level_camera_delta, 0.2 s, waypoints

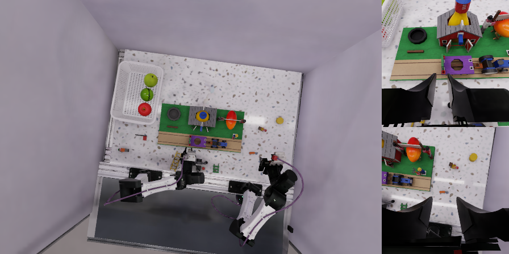R 376 1191 -116, -2 66 75, 100 0 2, 53. L -21 1317 -76, 9 39 92, 99 3 -11, 27. Camera 1429, -1 100 4, 100 1 0

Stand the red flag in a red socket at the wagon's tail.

R500500500499500501501 L501488501502499497499
